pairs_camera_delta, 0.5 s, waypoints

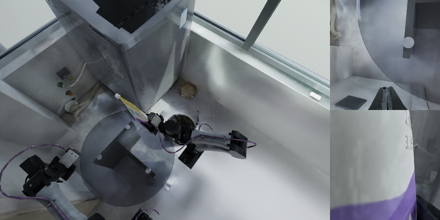R -109 52 939, -87 -37 32, 47 -83 30, 48. L -453 249 836, 2 -9 100, 80 60 4, 0. Camera 1116, 0 -39 -92

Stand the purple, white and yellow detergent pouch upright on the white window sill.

R: position x=+116 y=-133 z=-64 rotation rx=+4.8 ry=-17.6 rz=+5.2 grip=-39 | L: rotation rx=+0.0 ry=+0.0 rz=+0.1
